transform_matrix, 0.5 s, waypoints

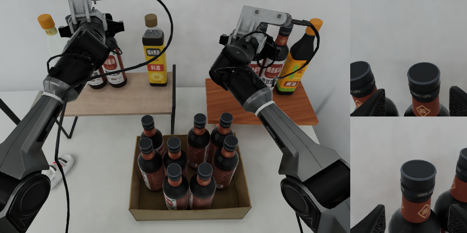R 532 -191 355, 85 -45 -28, -46 -89 2, 50. L 544 230 405, 93 27 -27, 26 -96 -7, 51. Camera -1 -3 708, 61 4 -79, 2 -100 -4
right matrix: 0.258 -0.462 0.848 0.532 -0.111 -0.887 -0.449 -0.191 0.960 0.022 -0.280 0.355; gripper: 0.050
left matrix: 0.279 0.257 0.925 0.544 0.006 -0.964 0.266 0.230 0.960 -0.069 -0.270 0.405; gripper: 0.051

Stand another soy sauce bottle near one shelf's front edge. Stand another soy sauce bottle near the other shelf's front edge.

right matrix: 0.173 -0.475 0.863 0.532 -0.017 -0.877 -0.480 -0.200 0.985 0.068 -0.160 0.388; gripper: 0.051
left matrix: 0.278 0.256 0.926 0.544 0.002 -0.964 0.266 0.230 0.961 -0.072 -0.268 0.405
